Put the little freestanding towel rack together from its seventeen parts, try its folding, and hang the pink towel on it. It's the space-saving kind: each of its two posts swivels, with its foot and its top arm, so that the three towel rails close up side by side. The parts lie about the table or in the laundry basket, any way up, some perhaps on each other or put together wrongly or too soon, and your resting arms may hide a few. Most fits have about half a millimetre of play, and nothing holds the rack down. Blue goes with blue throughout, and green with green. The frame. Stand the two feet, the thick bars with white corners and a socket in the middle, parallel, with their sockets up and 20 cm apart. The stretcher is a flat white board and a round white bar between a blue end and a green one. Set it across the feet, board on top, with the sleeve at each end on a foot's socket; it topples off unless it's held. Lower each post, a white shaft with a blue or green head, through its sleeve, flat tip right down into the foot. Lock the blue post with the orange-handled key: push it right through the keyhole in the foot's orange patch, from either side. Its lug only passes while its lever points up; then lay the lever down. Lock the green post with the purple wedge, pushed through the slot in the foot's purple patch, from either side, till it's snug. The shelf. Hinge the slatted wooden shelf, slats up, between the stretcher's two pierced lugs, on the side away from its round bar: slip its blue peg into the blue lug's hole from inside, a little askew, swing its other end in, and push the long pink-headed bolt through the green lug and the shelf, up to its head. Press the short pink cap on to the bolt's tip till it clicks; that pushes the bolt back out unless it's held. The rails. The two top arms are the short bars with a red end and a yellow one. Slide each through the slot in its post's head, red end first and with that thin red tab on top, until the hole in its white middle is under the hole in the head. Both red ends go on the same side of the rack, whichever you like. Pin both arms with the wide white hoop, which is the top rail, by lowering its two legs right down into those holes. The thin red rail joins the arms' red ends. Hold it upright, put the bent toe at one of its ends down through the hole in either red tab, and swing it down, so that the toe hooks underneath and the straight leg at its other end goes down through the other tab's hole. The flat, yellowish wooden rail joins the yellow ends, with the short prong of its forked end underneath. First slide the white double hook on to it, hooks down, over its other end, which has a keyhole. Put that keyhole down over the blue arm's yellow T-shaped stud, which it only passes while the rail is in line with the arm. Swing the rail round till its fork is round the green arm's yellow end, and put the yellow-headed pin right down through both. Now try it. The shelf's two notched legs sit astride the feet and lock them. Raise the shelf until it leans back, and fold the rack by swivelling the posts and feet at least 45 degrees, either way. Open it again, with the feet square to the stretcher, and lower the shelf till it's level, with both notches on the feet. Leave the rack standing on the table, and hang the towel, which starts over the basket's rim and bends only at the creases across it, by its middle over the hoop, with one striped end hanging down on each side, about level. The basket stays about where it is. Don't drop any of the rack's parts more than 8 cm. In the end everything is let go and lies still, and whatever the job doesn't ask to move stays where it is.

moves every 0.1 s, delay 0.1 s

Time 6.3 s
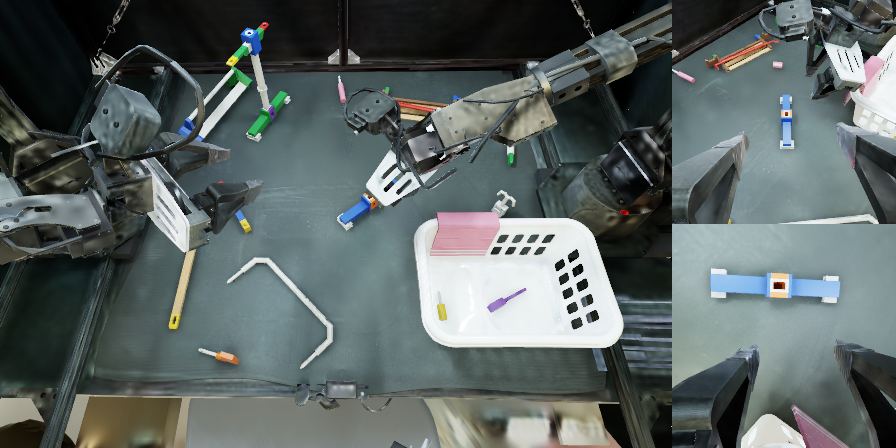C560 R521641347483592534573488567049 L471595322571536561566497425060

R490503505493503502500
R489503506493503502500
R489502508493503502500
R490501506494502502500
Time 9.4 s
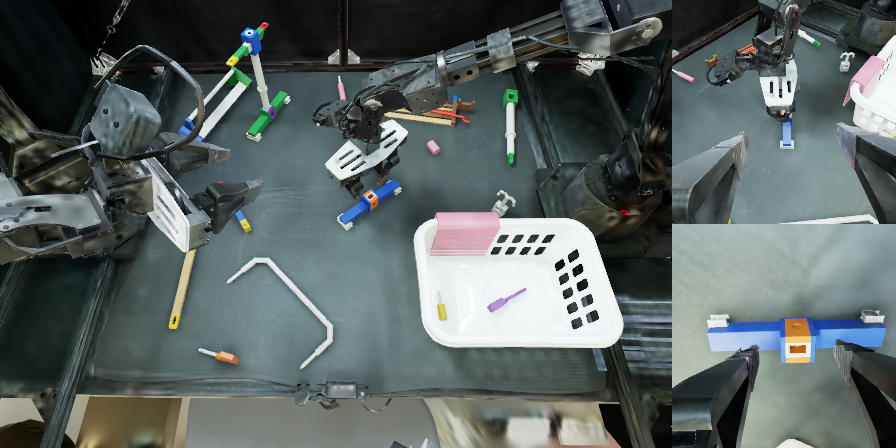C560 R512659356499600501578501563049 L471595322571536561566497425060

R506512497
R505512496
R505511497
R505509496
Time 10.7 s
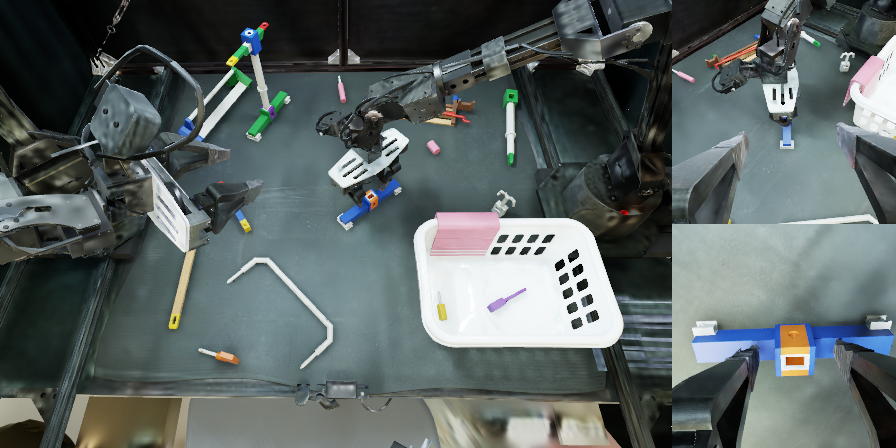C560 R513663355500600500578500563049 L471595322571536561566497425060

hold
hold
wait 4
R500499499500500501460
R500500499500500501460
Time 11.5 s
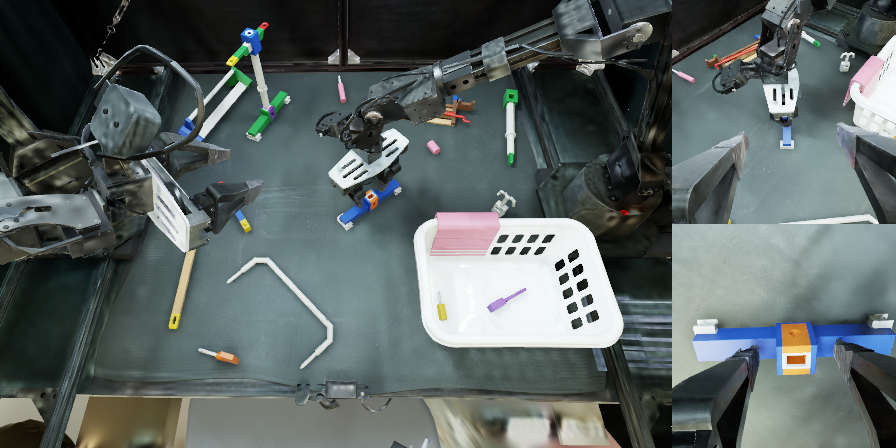C560 R513664355501600500578500563042 L471595322571536561566497425060

R499499500500500500466
R499498500500500500475
R499499501500500500475
R499500500500500500475
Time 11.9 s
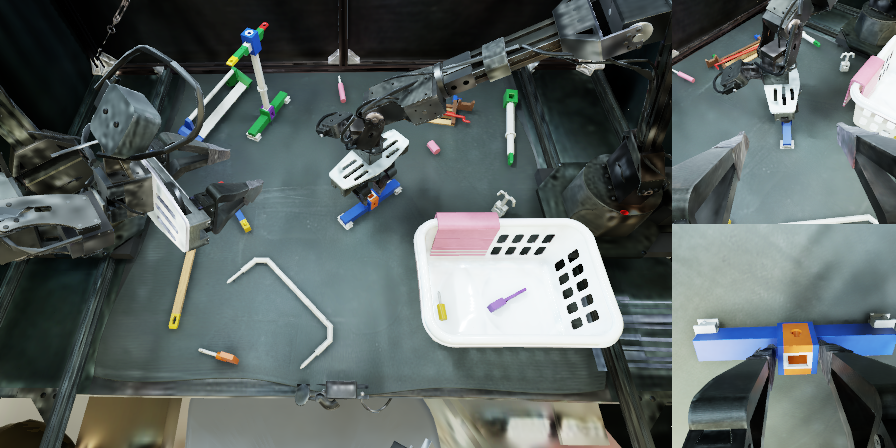C560 R513664355501600500578500563026 L471595322571536561566497425060

R499498501
R498498500
R498499500
R498499500
hold
R498499500
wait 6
R500491500 L499501516500497504481
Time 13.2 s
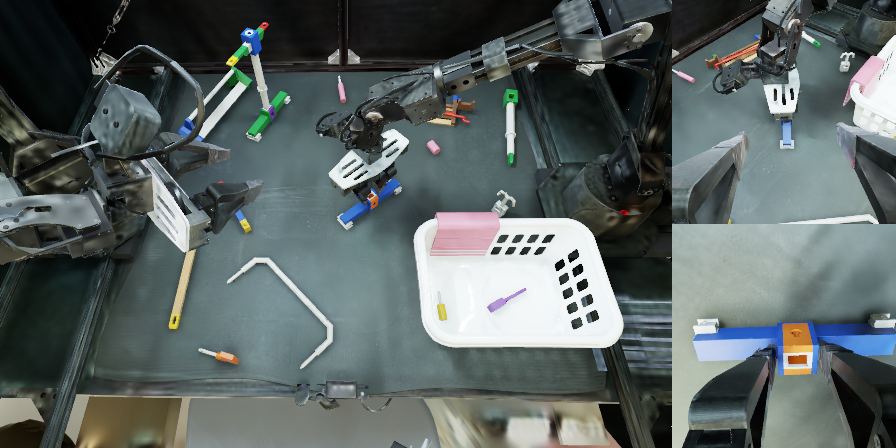C560 R513663355501600500578500563026 L471595322571536561566497425060

R500483501 L499503531500494509481
R499475500 L499503542500491511489
R498480500 L499503531500493508500
R498477499500501501490 L496504529498494508500
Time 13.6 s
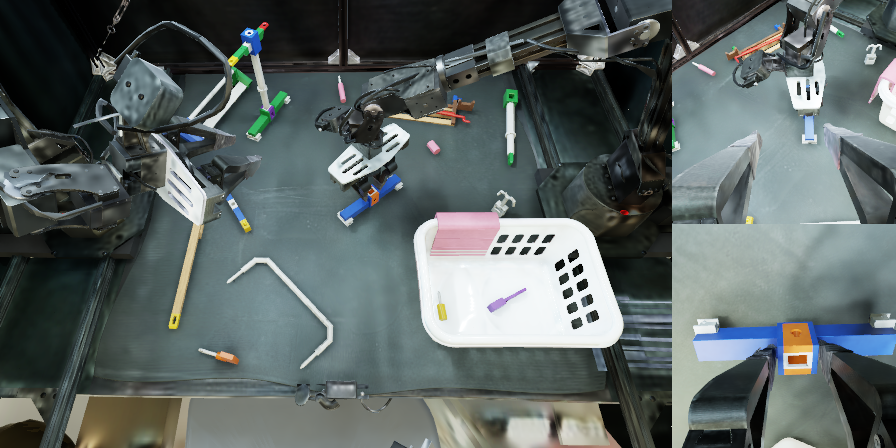C560 R513659355501600500578499563026 L471596331563543565571503430042

R498471498500502501490 L494504533498495510500
R497465498 L493504542497493512500
R498474498500501501490 L495504531498494508500
R495486494500506501490 L493505529497494508500
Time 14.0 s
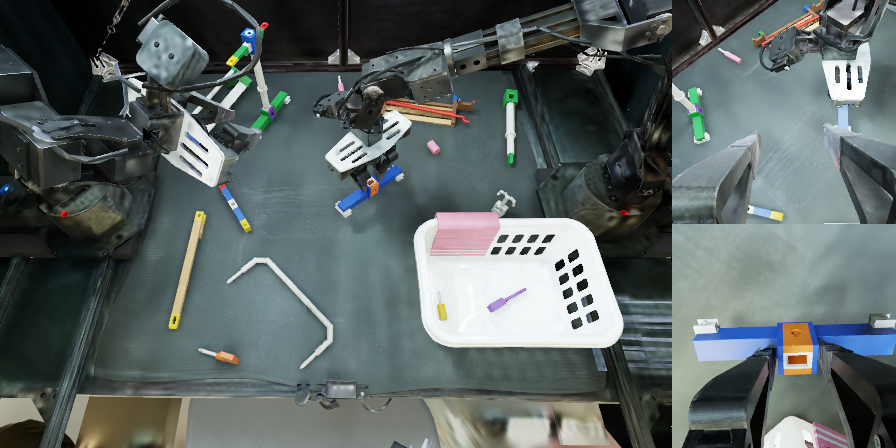C560 R512651355501600500579499561026 L469596343553551568575509435042

R490493491500511501490 L490506531497495510500
R487496487500513501490 L487506540495493512500
R491500490500509500490 L491505530496495508500
R492504491500509499490 L490506528495495507500
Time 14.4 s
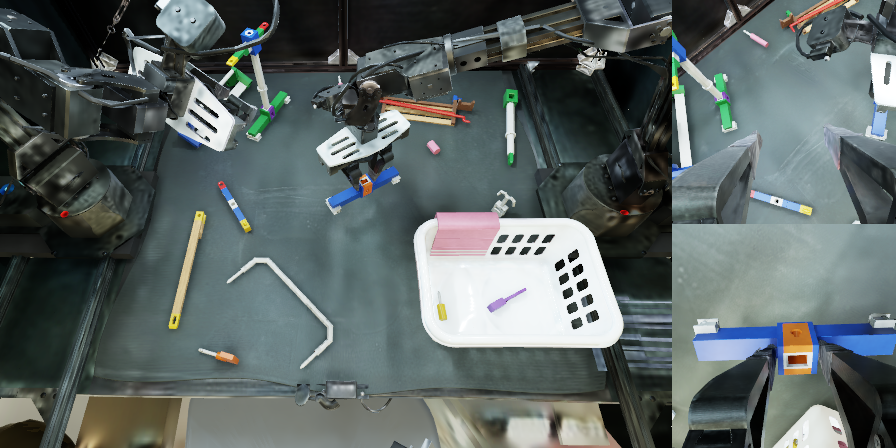C560 R509648352499600500586501551026 L466598354542560569578515439042

R490505491499511499490 L488507530494496509500
R488507487499513499490 L485508538492494510500
R492505491500509499490 L489507528494495507500
R492506490500509498490 L489507527493495505500
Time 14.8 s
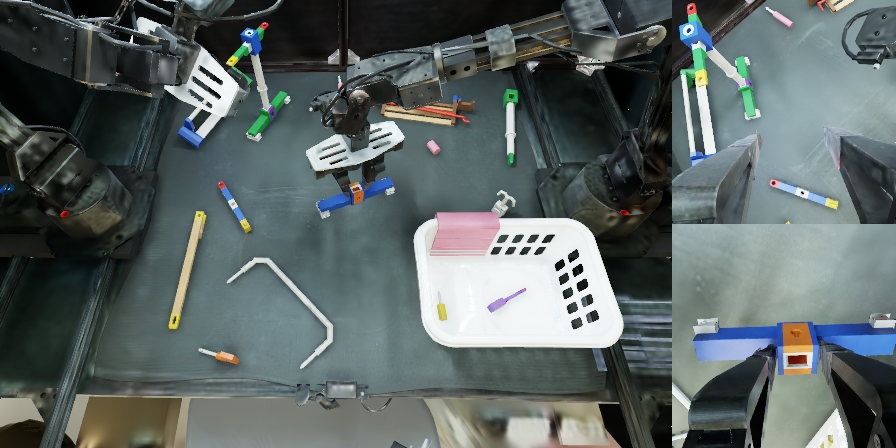C560 R505648348499600500593501538026 L461599365531568566580519443042

R490506489500511498490 L488509529491496505500
R488508487500513499490 L485510538489494505500
R493506491500508499490 L490508527492495504500
R493507491500508499490 L491509526491495501500
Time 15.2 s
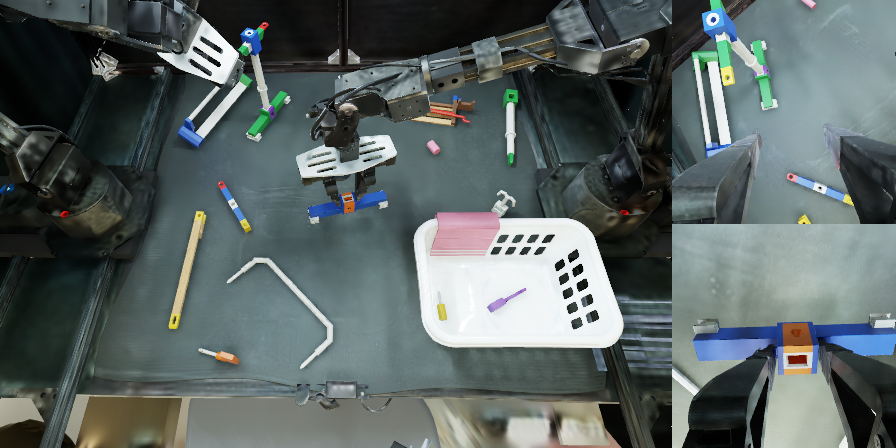C560 R502650344500600500597500524026 L457601375523576560582518446042

R491508490500511499490 L492508529490495500500
R490509487500513499490 L490507536489493498500
R493508489500509499490 L492506526492495498500
R495511493500506499490 L495503521494496497500
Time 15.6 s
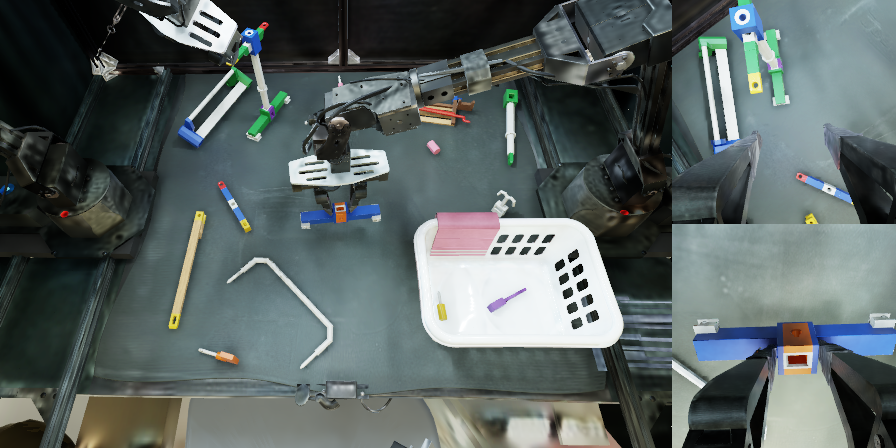C560 R498652340500600500599500511026 L453603386519583553586512450042

R497513496500505499490 L497503517495497497500
R497514497500504500490 L495503518495497497500
R497513497500503500490 L496501516496497496500
R499511496 L497501513497497497500
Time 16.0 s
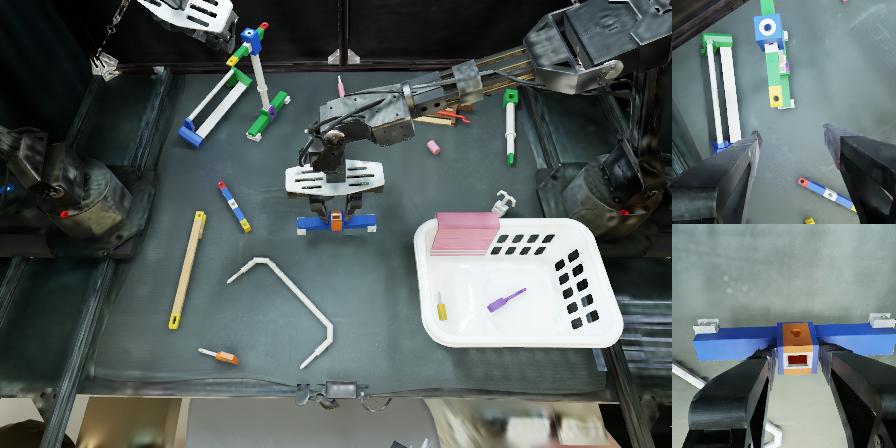C560 R497655338499600500600501504026 L451604392520585549588506453042

R501510498500502499490 L498502510497498498500
R501509498 L499502509498499498500
R501509498500502498490 L499501509498499498500
R502510498 L499501508498499498500
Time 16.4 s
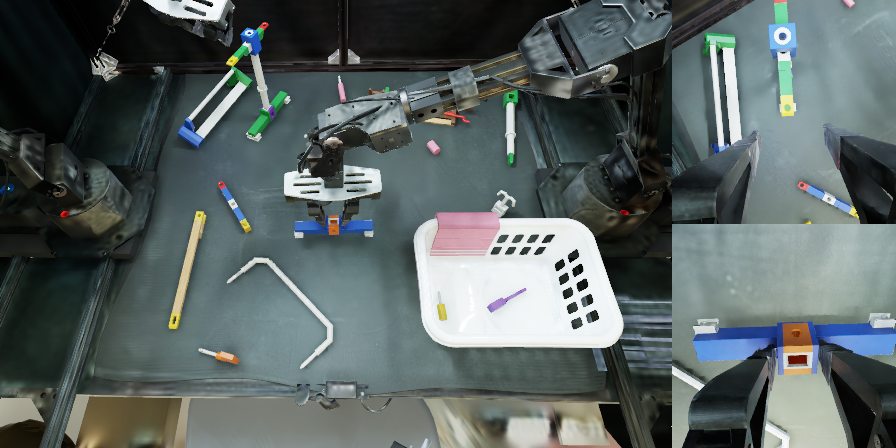C560 R496658337499600500600501502026 L449604396521586547589503455042

R501509497500502499490 L499501509498499498500
R501506499 L500501506
R501505499 L501500503
R502504500 L502500501
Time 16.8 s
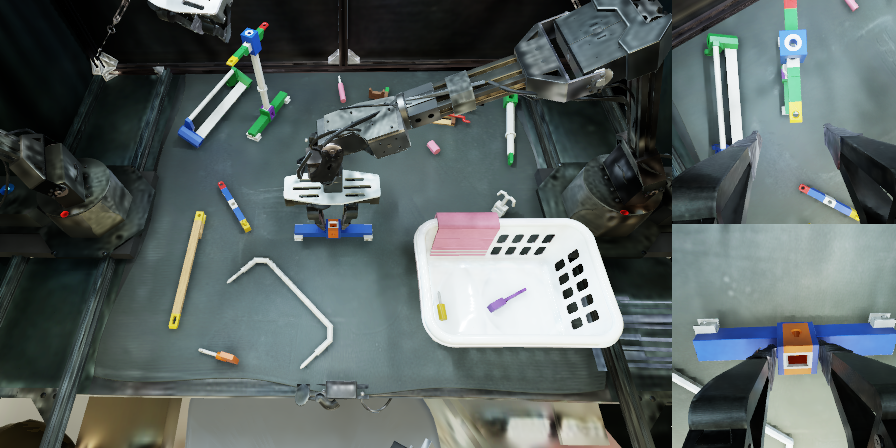C560 R496659337499600500600501500026 L448604398521586546590501456042

R503504500 L503500501
R502503500 L502500501
R502503500 L502500501
R502503500
R502502500
hold
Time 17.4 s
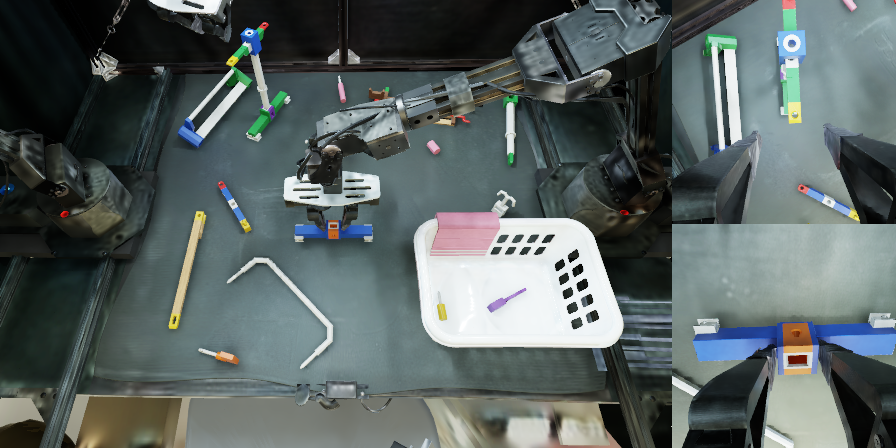C560 R496660337500600500600500500026 L449604398522586545590500456042

hold
R502502500
R502501500
R502501499
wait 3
R499503500
R499506500
R499507501
R499507500
R500507500
R500504500
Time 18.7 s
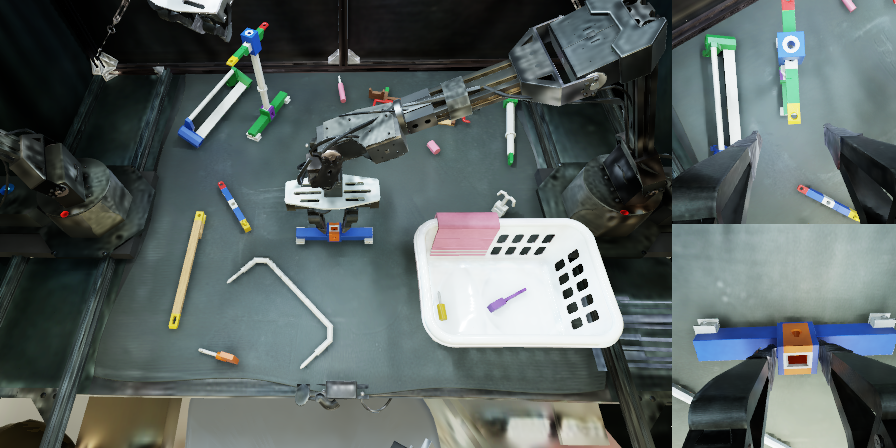C560 R496662337500600500600500500026 L449604398522586545590500456042

hold
hold
hold
R499500500500501500514
R499500500500500500510
